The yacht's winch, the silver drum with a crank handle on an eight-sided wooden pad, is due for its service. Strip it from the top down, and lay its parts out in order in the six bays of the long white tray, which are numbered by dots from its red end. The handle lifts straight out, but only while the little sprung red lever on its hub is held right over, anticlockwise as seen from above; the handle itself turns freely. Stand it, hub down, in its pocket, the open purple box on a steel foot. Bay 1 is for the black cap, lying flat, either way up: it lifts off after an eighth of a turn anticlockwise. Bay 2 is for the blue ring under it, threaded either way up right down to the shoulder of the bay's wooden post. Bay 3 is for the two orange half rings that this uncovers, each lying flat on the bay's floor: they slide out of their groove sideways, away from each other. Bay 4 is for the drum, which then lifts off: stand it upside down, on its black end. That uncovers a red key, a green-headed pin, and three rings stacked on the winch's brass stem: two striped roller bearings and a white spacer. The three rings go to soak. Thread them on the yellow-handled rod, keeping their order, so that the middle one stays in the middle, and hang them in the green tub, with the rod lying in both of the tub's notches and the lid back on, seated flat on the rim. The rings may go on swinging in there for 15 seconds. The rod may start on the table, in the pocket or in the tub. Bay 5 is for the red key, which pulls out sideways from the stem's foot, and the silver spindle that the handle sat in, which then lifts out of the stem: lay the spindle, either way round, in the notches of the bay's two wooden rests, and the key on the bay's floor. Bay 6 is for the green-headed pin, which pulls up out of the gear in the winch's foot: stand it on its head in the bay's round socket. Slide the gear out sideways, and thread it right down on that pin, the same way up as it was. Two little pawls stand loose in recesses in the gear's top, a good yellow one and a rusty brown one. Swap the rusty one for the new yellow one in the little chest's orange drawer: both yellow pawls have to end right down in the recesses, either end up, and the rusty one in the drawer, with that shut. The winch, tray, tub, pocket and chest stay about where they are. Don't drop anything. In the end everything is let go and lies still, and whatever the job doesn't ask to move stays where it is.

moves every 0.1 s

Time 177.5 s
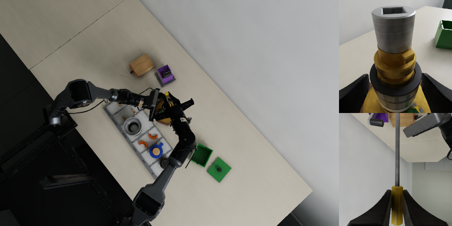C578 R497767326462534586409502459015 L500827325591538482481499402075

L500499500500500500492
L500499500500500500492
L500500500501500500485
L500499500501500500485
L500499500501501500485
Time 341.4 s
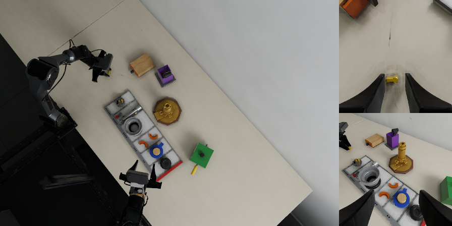C578 R475781258519557580597500477062 L421841377539591489477499403029

L503504504
L503503503
L502502503
L501501502
hold
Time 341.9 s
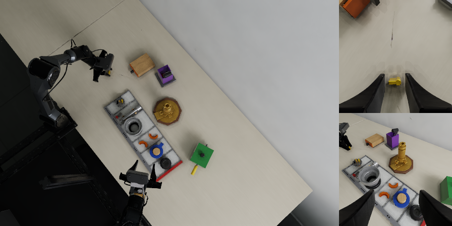C578 R475781258519557580597500477062 L421842377539592490476500403029

hold
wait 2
L500500500500500500495
L500500500500500500495
L500500500500500500492
L500500500500500500492
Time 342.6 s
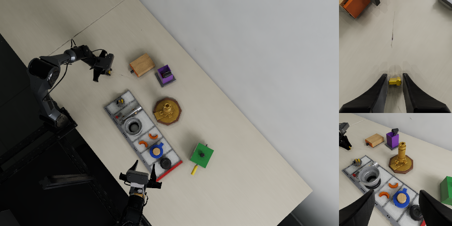C578 R475781258519557580597500477062 L421842378539592490476500403020

L500500500500500500492
L500500499500500500492
L500500500500500500493
L500500500500500500495
L500500499500500500495
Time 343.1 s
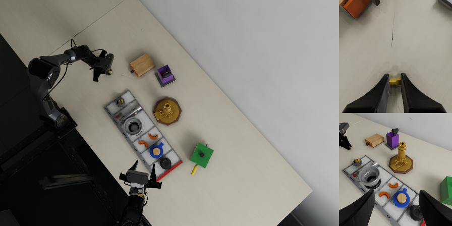C578 R475781258519557580597500477062 L421842378539592490476500403016

L500500500500500500506
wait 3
L502483494502497500500
L503467489504494500500
L507468476502491501500
L509478466499490503500
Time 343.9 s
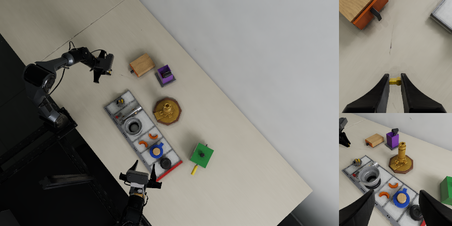C578 R475781258519557580597500477062 L424834373539592495482502402016

L509489461497490504500
L509492460498489504500
L509491461499488503500
L510491462500488502500
L510491462500488500500
